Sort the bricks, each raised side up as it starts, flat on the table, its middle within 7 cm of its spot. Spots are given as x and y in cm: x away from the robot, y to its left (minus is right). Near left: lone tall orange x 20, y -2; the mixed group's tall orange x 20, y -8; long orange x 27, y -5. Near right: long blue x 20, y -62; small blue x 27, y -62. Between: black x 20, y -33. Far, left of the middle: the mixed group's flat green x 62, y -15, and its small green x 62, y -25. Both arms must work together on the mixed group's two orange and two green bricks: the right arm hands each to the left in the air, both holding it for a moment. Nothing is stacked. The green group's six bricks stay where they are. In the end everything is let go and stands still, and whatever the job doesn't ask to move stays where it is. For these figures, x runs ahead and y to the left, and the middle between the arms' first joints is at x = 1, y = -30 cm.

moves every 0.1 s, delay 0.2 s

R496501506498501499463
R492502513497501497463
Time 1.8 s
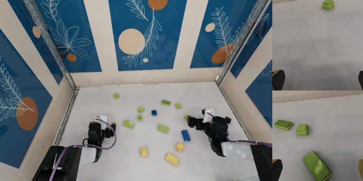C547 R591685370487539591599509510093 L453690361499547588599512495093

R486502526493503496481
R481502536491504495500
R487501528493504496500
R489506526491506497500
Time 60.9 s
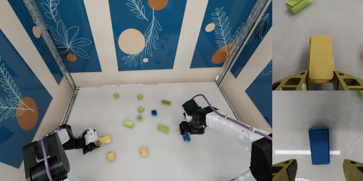C547 R573691343500599517600499506056 L451695333571561534534512407028

R502493504504499500500 L514505483493500490490
R502496503 L514504483493499490490
R503499502 L514506482492499490490
R502500501 L515506482492499489490
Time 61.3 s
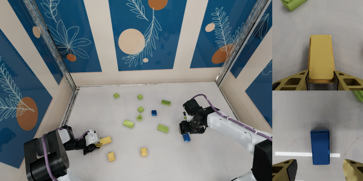C547 R573690344499598520600499507056 L450697333572561533533513406028

R502500501 L515506481492499489490
L515506481492499490490
L514505480492499491490
L513505480491499492490
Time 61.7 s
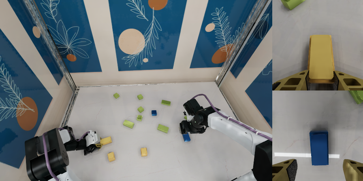C547 R574689345500598521600499508056 L451699333573560534533513407028

L513505480491500492490
L512504480490500492490
L512504479490500492490
L512504479490500493490
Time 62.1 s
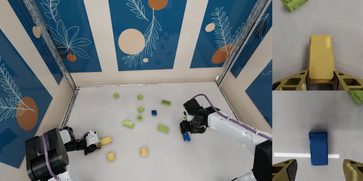C547 R574689345500598521600499507056 L451699333573558535534514407028

L512504480490500494490
L510503482491500495490
L507502485491500497490
L505502487492500498490
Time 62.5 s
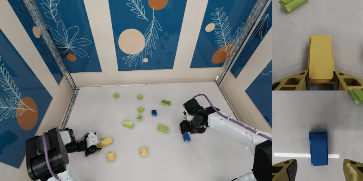C547 R574689345500598521600499507056 L453700332575556535534511407029

L503502490494500499490
L502502494496500500490
L501502497
hold
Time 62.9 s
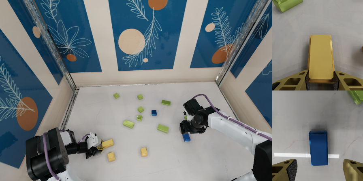C547 R574689345500598521600499507056 L454700329577555532535505406029

hold
hold
hold
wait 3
R498505504502500501500 L499500500500500500526
